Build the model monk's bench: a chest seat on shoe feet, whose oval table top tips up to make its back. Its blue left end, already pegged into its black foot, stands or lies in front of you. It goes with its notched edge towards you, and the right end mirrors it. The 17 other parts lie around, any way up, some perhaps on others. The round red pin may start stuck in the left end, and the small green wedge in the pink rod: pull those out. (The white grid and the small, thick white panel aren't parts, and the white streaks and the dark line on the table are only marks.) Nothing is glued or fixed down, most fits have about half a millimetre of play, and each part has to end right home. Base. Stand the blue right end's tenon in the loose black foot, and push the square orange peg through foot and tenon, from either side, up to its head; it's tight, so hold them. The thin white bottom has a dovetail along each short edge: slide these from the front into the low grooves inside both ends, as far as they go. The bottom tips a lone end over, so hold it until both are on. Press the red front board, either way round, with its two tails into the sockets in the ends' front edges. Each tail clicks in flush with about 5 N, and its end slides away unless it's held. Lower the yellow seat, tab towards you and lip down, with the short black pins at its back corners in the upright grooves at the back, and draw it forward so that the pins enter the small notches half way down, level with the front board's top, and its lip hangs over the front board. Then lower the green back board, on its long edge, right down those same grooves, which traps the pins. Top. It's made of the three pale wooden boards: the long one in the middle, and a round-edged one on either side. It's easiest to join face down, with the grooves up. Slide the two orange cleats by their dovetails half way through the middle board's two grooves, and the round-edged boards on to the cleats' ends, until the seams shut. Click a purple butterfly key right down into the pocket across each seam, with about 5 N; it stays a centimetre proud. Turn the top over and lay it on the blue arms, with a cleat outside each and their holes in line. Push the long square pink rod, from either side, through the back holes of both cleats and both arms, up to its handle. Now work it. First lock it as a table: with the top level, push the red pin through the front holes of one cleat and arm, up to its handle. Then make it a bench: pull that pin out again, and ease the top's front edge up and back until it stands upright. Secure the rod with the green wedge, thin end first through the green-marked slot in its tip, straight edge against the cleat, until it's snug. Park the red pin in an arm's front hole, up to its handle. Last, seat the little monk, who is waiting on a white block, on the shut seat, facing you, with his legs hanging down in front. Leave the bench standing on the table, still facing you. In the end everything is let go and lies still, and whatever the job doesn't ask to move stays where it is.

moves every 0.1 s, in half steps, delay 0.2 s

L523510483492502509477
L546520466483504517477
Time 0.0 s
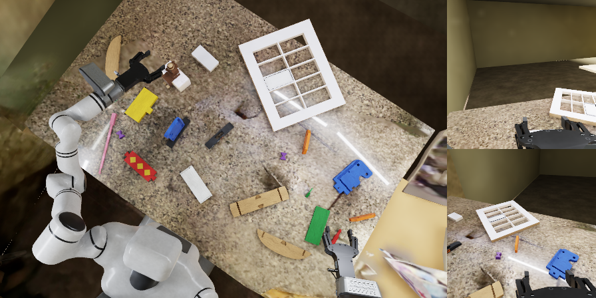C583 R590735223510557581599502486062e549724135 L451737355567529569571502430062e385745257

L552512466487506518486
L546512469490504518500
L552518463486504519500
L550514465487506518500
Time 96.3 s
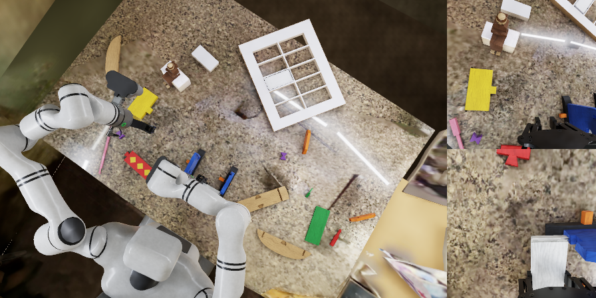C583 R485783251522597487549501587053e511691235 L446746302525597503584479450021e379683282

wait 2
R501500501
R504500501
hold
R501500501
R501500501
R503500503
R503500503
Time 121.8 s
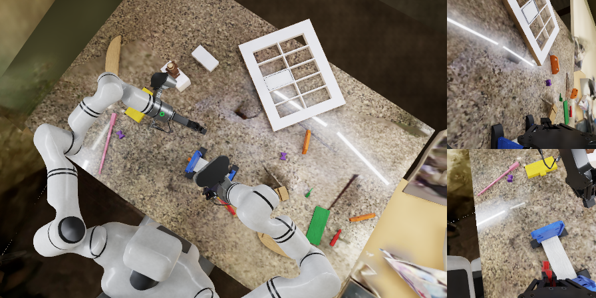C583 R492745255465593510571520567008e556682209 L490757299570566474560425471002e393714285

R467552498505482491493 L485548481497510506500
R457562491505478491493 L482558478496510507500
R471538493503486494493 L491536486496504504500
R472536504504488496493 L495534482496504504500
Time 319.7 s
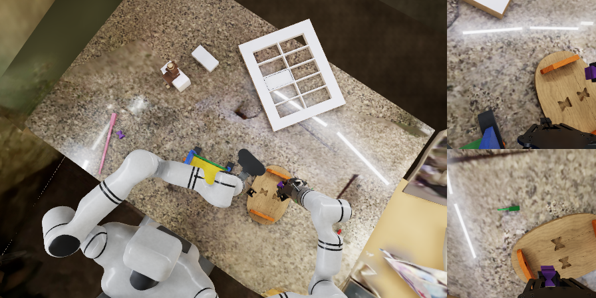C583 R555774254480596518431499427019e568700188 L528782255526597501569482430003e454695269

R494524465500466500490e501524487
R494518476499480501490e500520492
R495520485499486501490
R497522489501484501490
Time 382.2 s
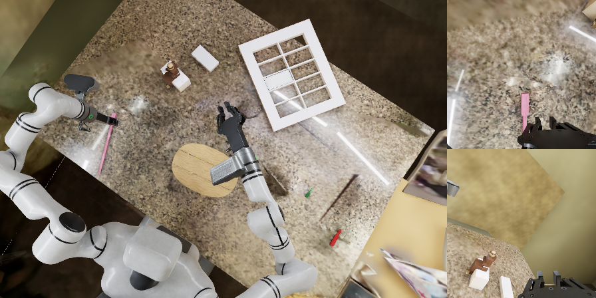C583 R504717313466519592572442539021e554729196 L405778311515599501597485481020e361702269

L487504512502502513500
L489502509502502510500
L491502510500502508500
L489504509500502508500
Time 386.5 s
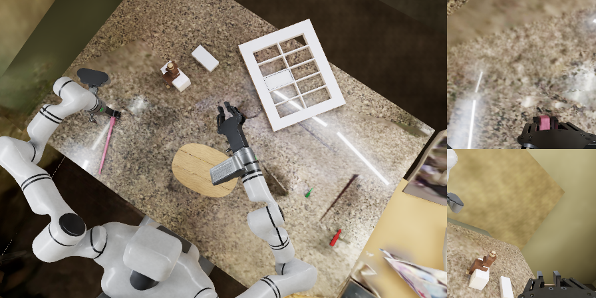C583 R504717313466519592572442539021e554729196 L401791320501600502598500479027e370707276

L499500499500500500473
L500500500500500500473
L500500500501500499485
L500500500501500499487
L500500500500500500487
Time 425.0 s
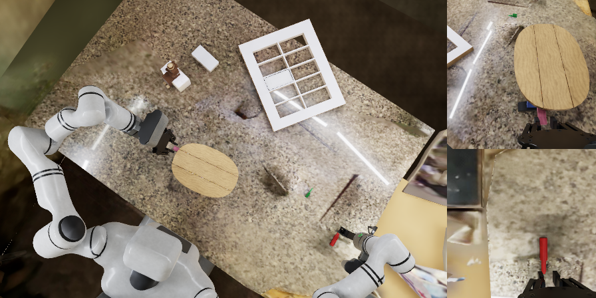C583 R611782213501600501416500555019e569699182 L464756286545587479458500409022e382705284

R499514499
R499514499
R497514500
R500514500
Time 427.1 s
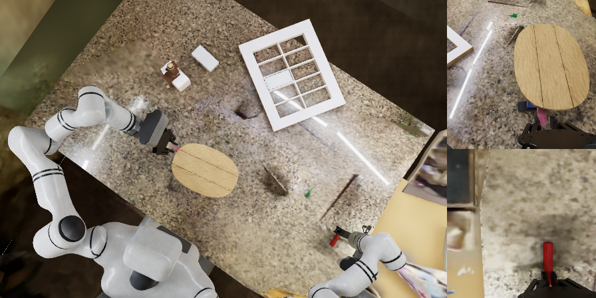C583 R611791213500600501416500555009e568704182 L464756286545587479458500409022e382705284

R500500500500500500492
hold
hold
hold
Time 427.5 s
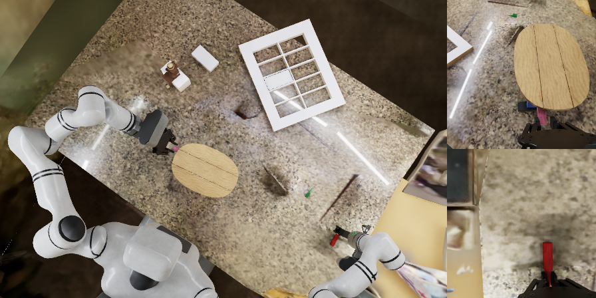C583 R611791213501600501416500554009e569704182 L464756286545587479458500409022e382705284

hold
R500476500 L497488497499500499505
R500450500 L494476495496498496505
R488436505499510501492 L493470496495498493500
R472434513496520504492 L493474496496498496500
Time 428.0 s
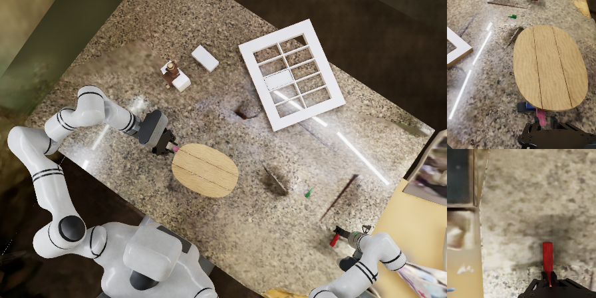C583 R610788213500600501416500554009e569702181 L464755286546586479458500409025e382704284

R475452513497514503492 L494482497
R466462518497516503492 L497482497497498497500
R451464518493522505492 L500478494497498495500
R447462523495520506492 L498480493497498495500
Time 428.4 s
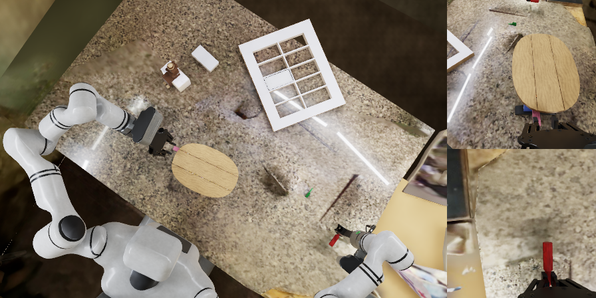C583 R605778215498600499424499565009e569697181 L463750285549584477459498409027e380703283

R445464526496518504492 L500482492496498496500
R440468525496520504492 L502484491496498496500
R438468525496518504492 L504484490496500496500
R463480515497508503492 L501490493
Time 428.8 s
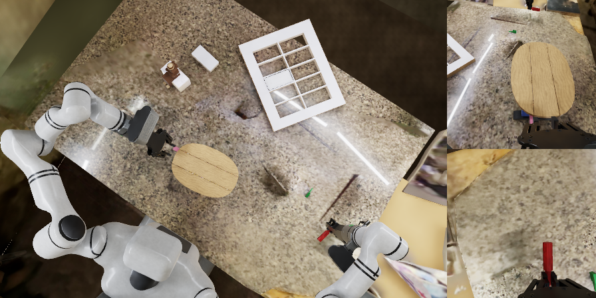C583 R594771219494600495436500577009e569695182 L463747283552582475460497408027e379703283

R461482516497508503492 L503490494497498497500
R447478520496518504492 L505486491497498495500
R434474529496518507492 L508486488497500495500
R458484517496510504492 L504492493
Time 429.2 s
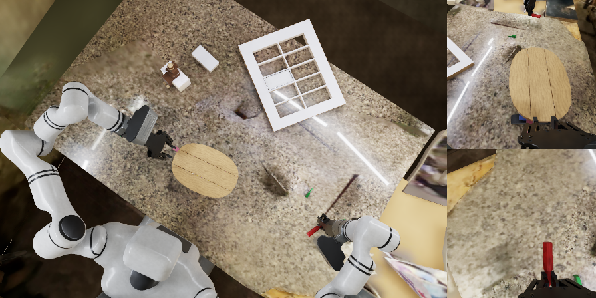C583 R585766223491599494446500584009e569694183 L464744281554580473461496408027e379703282

R457486518497508503492 L507492493497500497500
R444482520496516504492 L509488490496498496500
R432478528497516506492 L512486487495498493500
R458486517497508503492e498482509 L507492493
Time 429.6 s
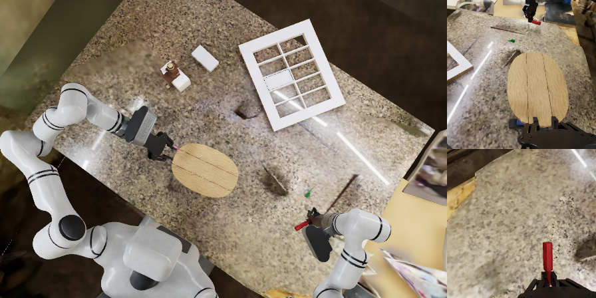C583 R574762227487599492457501590009e568693186 L465743280556578472461494408027e378704282

R458486517497508503492e498478509 L505494491497500497500
R447478523497518503492 L509490490496500496500
R434476529497516506492 L512488487494500495500
R458486517499508504492 L508492491
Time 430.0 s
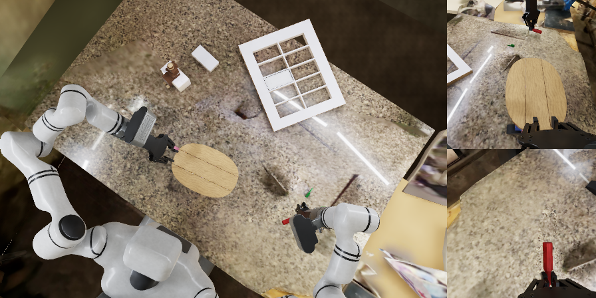C583 R564759231483598491467503594009e568691189 L467741278558576470462493408027e378704282

R458488517499508504492 L507492490498500496500
R444484520496516504492e494482516 L511490488497500495500
R431478527496516504492e491478519 L512490487494500495500e506516500
R460484518499508501492 L507492493
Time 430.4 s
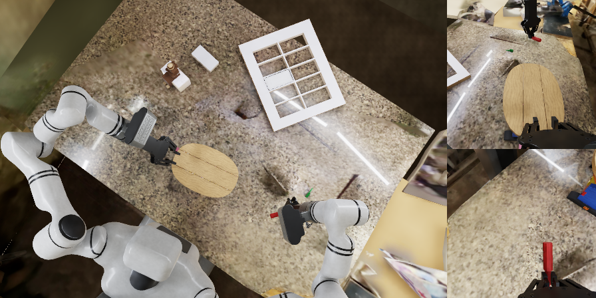C583 R553756235479597491478504597009e567690192 L469740276561573469462492408027e378705282

R460486518500508503492 L505494491497500497500
R444484520496516504492 L508492488496500496500
R431480527497516506492 L511490485497500495500
R457488515500508503492e492484512 L508494491
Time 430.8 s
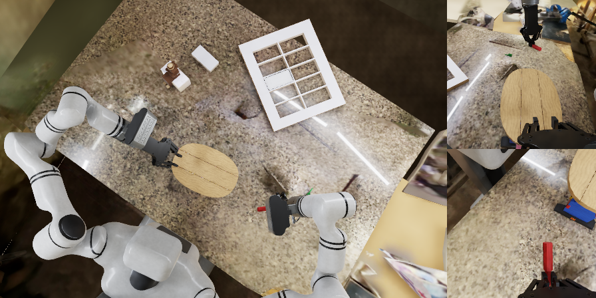C583 R543753238476597492489506599009e565688195 L470738274562571467462490408027e379707282

R457488515500508503492e492482512 L508494491497500497500
R446482521497518503492 L509492490494500495500
R431480527497516506492 L512490487494500495500
R457490515497508503492 L508492491
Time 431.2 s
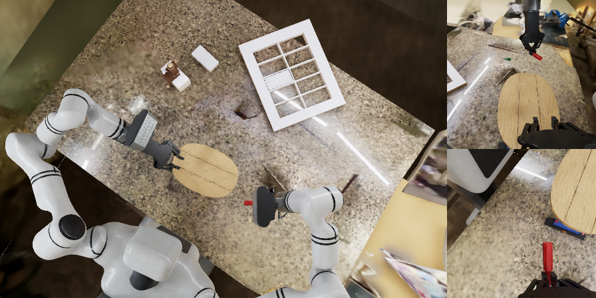C583 R533750242472596493500508600009e564686198 L472737272564568465462489408027e379708281

R457490515497508503492 L507492490498500496500
R443486519496516504492 L509490487497500495500
R429482525497516506492 L511490485494500495500
R457490515499508501492 L508492491
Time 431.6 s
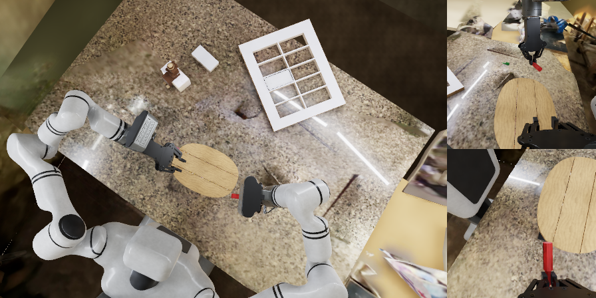C583 R522747246469595494511510599009e561685203 L474736270566566464462487408027e379710281

R455492514499510501492 L507492493497500497500
R441490517496518504492 L509490490497500495500
R432488522497514506492 L511490488495500493500
R455494514499508504492 L508494491
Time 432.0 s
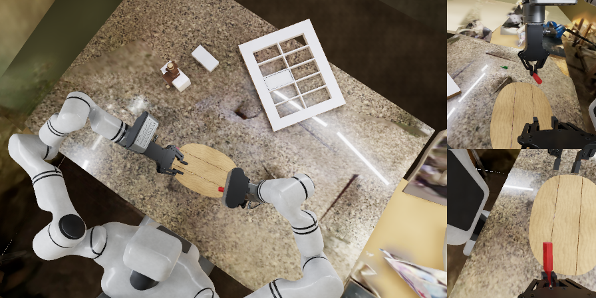C583 R511745250466594495522513597009e558684207 L475734268568563462462486408027e379711281

R464494511500506503492 L507494493497500497500
R465494512499510501492 L505494491
R464494511499508501492 L505494491497500497500
R472498507499506501492 L505494494
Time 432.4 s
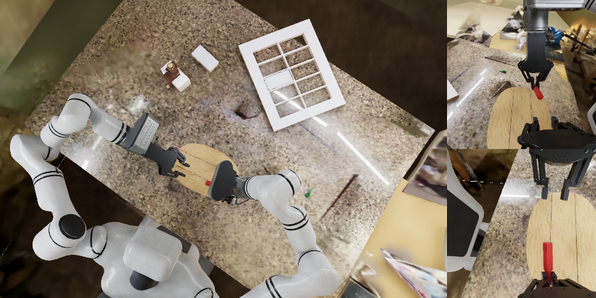C583 R502743253463593497530515594009e556683210 L477733266570560461462484409027e379712280

R476498506 L504494496
R482498505499502501492 L503496497499500499500
R485498505499504501492 L503496497e504510498
R485498505 L503496497
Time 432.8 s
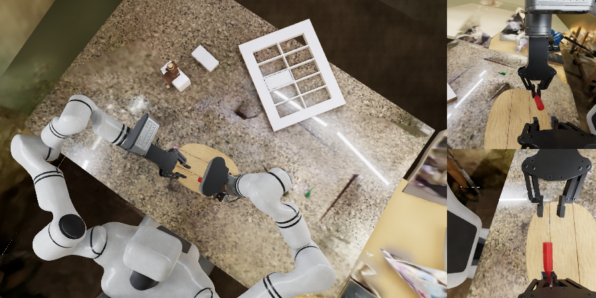C583 R497743255462592498534516593009e554683213 L478733265570559460462483409027e379713280

R485498505499504501492 L503496497500500497500
R485498505 L503496497
R490498502
R494498500
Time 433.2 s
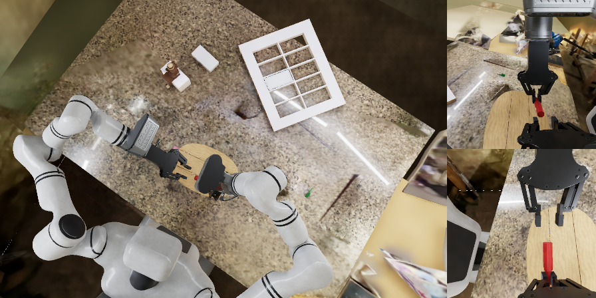C583 R494742256461592498537517591009e553682214 L478732264571558460462483409027e380714280

hold
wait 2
L505502497
L510506495
L508506494
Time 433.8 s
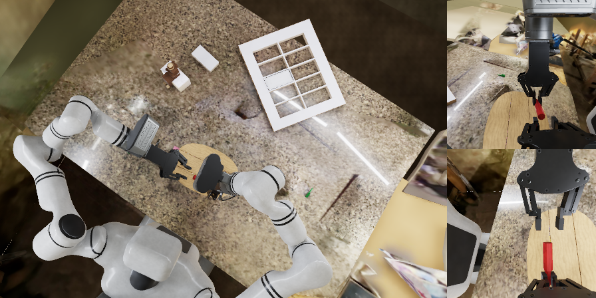C583 R493742256461592498537517591009e552682214 L478732264571558460463483409027e380714280

L508504494
L511506494
L508506494
L508506494
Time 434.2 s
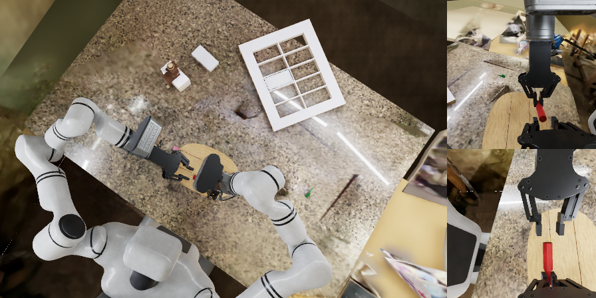C583 R493742256461592498537517591009e552682214 L480733264571558460463483409027e381715280

L511506494500500503500
L509504492
L509504492
L509508492
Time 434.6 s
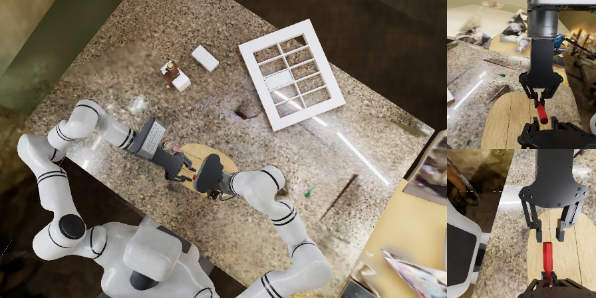C583 R493742256461592498537517591009e552682214 L482734263571558461463483409027e382716280

L508508494
L508506494
L511508494
L508506494
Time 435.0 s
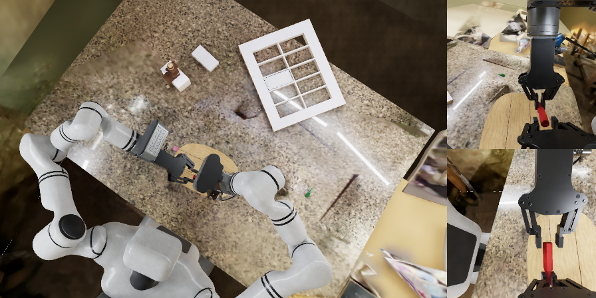C583 R493742256461592498537517591009e552682214 L483736262571559461463483409027e383716281

L508506494
L509508492
L509506492
L505502494
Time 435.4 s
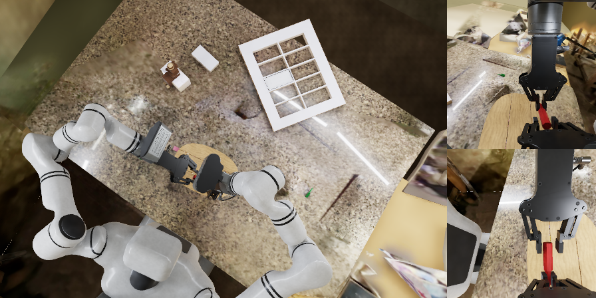C583 R493742256461592498537517591009e552682214 L485737261571559461463483409027e384717281

hold
hold
hold
hold
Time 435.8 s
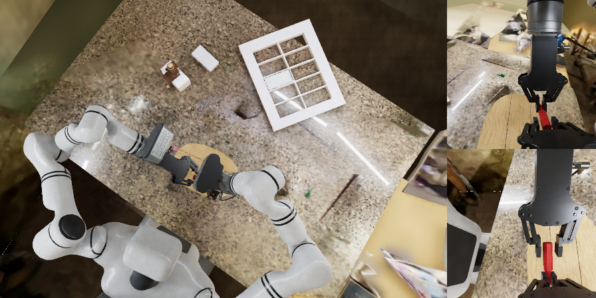C583 R493742256461592498537517591009e552682214 L486738260571559461463483409027e384718281

L500500500500502500473
L500500500500500500473
L500500500500500500485
L500500500500500500487
L499500501500500500487
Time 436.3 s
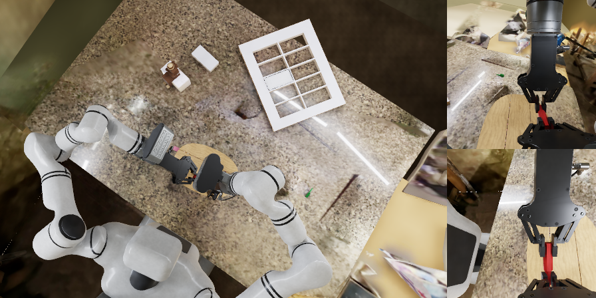C583 R493742256461592499537517591009e552682214 L486738260571559460463483409013e385718281

L499500501500500500487
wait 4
R500500500500500500514
R500500500500500500513
R500500500500500500510
hold
hold
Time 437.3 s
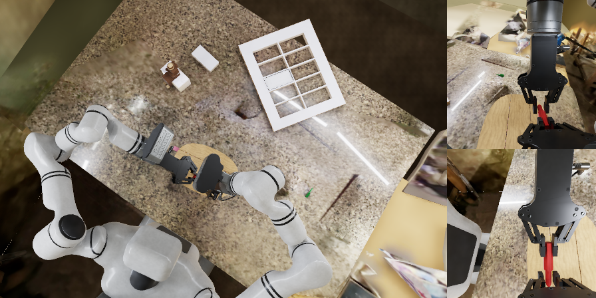C583 R493742256461592498537517591019e552682214 L486738260571559460463483409013e384718281

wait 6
R510478501501502501500 L490520499
R518458500500504503500 L480540501
R521462503496514513500 L469530507498500493490
R518478500493524523500 L461508514496500486490
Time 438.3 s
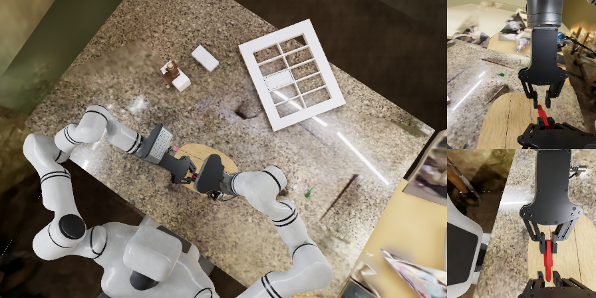C583 R494739256460592499537518591020e553682213 L485740260571559461462484409013e383719279

R520492499492528527500 L460498521495500488490
R518494500492528527500 L460498523495500490490
R520500499492528527500 L460498523497498489490
R520502499492530527500 L460500523498498490490
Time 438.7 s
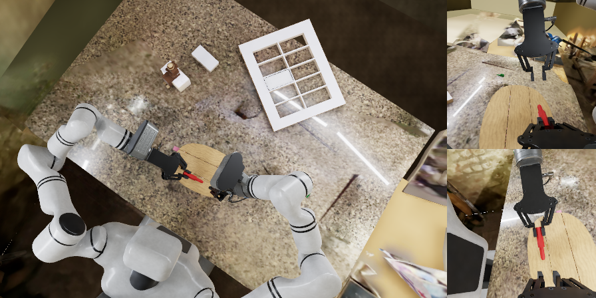C583 R497735255446584502547528584020e558684207 L477742264575552459460487409013e376724273

R521504497490530526500 L459502522497498492490
R521504497492528527500 L460500523497500492490e492516482
R521506497492528527500 L459502525497500492490e493516483
R521508497490528526500 L462500522498500490490
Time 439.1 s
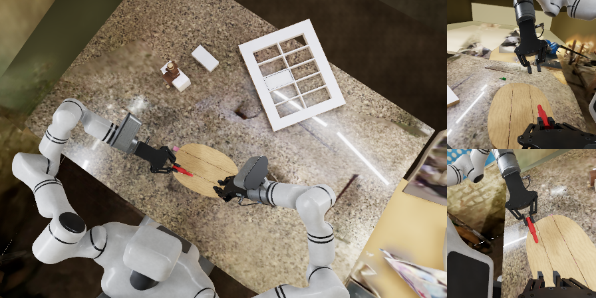C583 R500735255432572509555543572020e564691198 L469741269579547459459489409013e372726268

R521508497490528526500 L460502521498498490490
R521508497492528527500 L460502521497498492490
R521510497492528527500e507552444 L459504522498498493490
R520510496490528529500e501552445 L459504522500498492490
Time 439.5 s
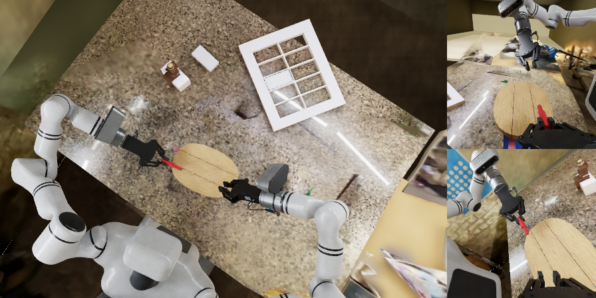C583 R504736255422559519558558558020e568699187 L460741273582541459458492409013e370728266

R520512496490528529500 L460510521498498490490
R520512496490528529500 L462516522498498490490
R520510496492528527500 L468526517500498492490
R520512496492528527500 L477536514498498493490
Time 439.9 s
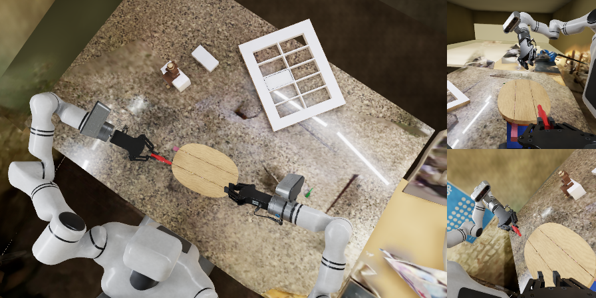C583 R507737254416544532554572543020e568709175 L452743278584535460458496409013e369728264

R520512496490526529500 L489542506498500493490
R520512496490526529500 L499546501497500495490
R521512497492528527500 L508546497497500495490
R520516496490528529500 L515546495500502494490
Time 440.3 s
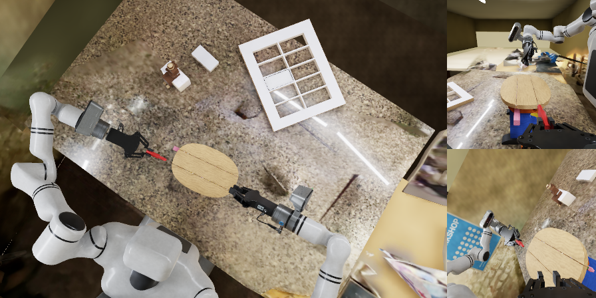C583 R511739253416530545545584529020e565716164 L448750281586531461459499409013e369730263

R518518498490528529500 L524540492500502494490
R515520498490528529500 L529532491500502494490
R513524498490526529500 L525518490
R511528499490526529500 L519506493e498502496
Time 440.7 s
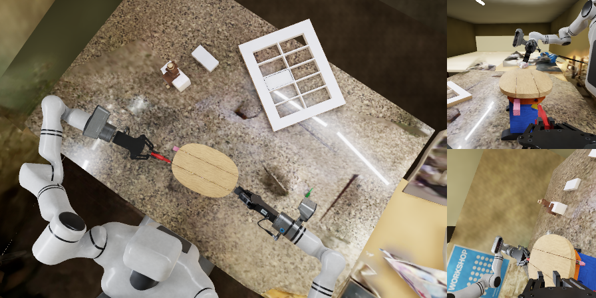C583 R515742253422517560532593516020e560723154 L450759280587528460458500409013e372734262

R507528501492526527500 L515500495e493498496
R504528501493522523500 L510500498
R501522501494516519500 L508500497
R500518503495514514500 L507500495
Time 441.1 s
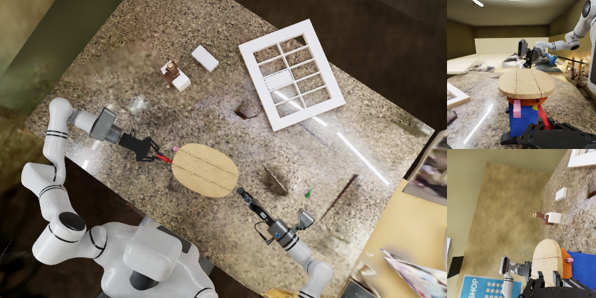C583 R517747253431507572516599506020e552730145 L454760278587527459458501409013e373735262

R500516503498512511500e469522486 L507502495
R500516503498510511500 L507502495
R500514503496510510500 L507502495
R500516503496510510500 L507500495
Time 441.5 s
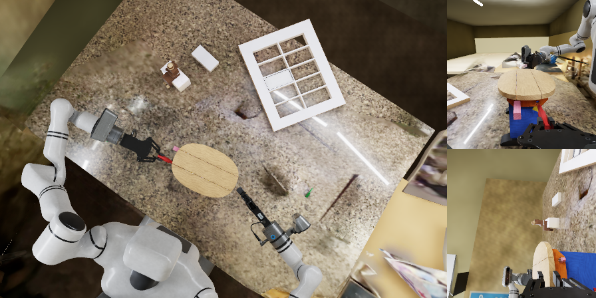C583 R516751253437502578507600503020e546734142 L455760278587527459458501409013e373735261

R500514500496508510500 L505502497
R500510500497504506500 L504502498
R503504500
hold
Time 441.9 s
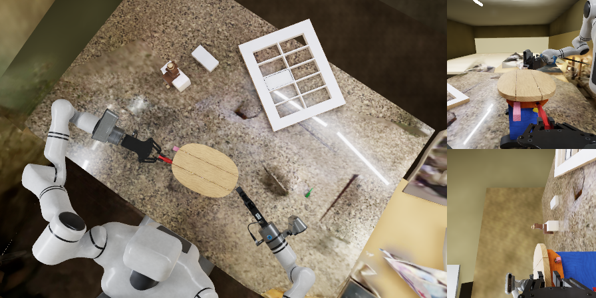C583 R516753254441500581500600501020e542737140 L456760277587527459458501409013e373736261

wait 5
R499502504
R496502507
R493500510
R491498510500502500500
